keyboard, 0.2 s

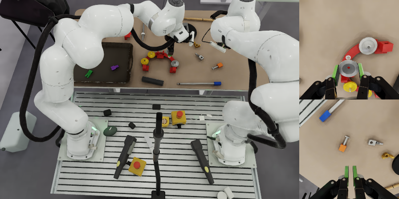R 379 923 711, 5 100 7, -81 0 58, 12. L 107 1007 752, 0 100 -1, -4 -1 -100, 45. Camera 1073, -1 91 41, 100 1 0

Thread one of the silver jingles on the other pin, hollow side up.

L> f7 x40
